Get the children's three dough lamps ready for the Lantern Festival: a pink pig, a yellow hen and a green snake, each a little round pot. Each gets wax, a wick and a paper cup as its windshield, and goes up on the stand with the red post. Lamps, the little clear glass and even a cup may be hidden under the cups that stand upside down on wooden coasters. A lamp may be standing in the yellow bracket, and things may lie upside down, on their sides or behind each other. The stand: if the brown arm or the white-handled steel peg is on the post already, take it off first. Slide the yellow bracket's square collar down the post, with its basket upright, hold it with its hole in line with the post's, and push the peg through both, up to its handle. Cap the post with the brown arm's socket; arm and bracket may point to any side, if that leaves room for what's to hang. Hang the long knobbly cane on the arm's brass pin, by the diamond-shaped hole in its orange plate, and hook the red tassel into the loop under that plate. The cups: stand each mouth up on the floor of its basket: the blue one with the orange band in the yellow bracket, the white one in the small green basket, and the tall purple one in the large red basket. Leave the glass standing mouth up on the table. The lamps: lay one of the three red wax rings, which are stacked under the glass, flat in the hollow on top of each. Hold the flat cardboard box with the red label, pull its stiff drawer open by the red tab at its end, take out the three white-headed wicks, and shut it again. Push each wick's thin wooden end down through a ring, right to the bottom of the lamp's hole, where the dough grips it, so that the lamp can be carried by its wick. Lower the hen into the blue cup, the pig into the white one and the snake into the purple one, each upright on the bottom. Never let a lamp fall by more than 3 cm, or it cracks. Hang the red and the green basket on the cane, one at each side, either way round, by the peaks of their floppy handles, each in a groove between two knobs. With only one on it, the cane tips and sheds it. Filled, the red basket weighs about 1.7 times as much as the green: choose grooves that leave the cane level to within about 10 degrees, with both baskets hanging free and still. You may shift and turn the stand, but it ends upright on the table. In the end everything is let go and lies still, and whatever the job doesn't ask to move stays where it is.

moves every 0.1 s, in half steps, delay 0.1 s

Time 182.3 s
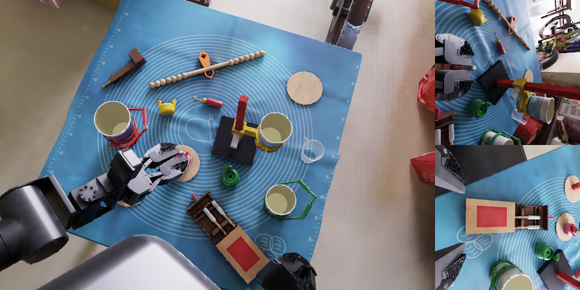C574 R523726244467586538574500567082e588627165 L480718308565555553562501422010e382633232

L499500498492510511513
L503486501485518519506
L504476512485526528500
L506474512482532531500
L509472513484530531500
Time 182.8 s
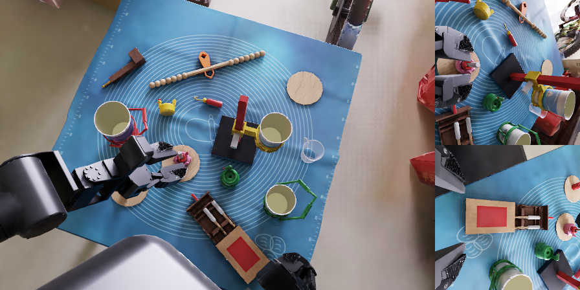C574 R523726244467586538574500567082e588627165 L479719306560573534550499414024e379631242

L510472515489526531500
L510478511493522522500
L511480512497516515500
L505490506497508508500
L510490506
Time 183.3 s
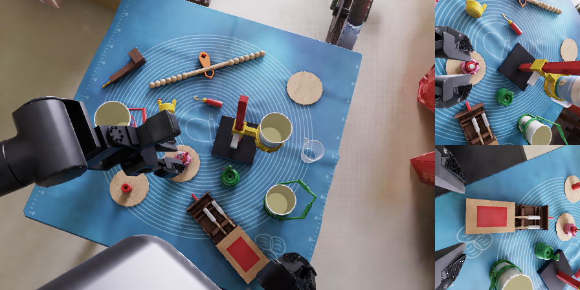C574 R523726244467586538574500567082e588627165 L479716307546587516533500406024e384631260

L504496500
hold
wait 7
L499502503
L500504504
L498504505
